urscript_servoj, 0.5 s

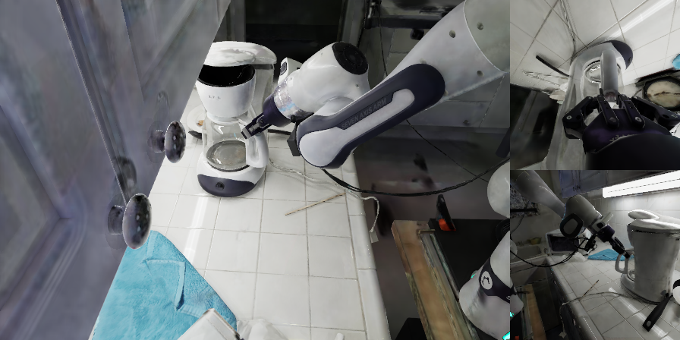R joints -113 -13 88 -141 16 181 3, 551 -302 170, 52 -43 -74, 63 78 -2, 29. Camera 516 431 681, 3 -75 -66, -100 -3 0
servoj([-1.9739, -0.2273, 1.5408, -2.4547, 0.2858, 3.1639, 0.0519])
rq_move(171)

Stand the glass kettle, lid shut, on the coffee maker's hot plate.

servoj([-1.9676, -0.2176, 1.5403, -2.4637, 0.2747, 3.1756, 0.0675])
rq_move(254)
